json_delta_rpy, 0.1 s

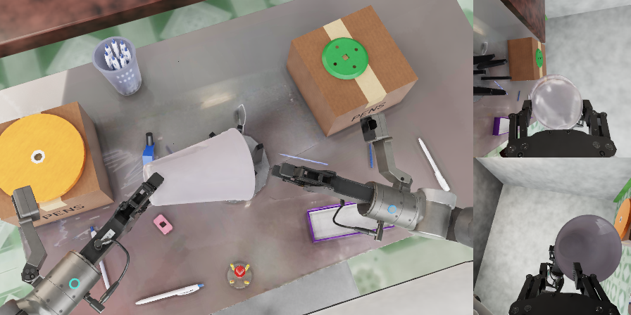R 283 -80 292, 50 82 26, 24 16 -96, 35. L 319 115 297, 56 -80 -22, -2 -27 96, 67. Camera 117 51 1045, 27 -9 -96, -32 -95 0

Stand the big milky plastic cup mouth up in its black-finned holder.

{"right": {"position": {"x": 0.1, "y": 0.9, "z": 0.8}, "rotation": {"roll": 0.3, "pitch": -0.1, "yaw": -0.2}, "grip": 0.49}, "left": {"position": {"x": -0.1, "y": -0.4, "z": -0.5}, "rotation": {"roll": -0.1, "pitch": 0.1, "yaw": 0.1}, "grip": 0.37}}
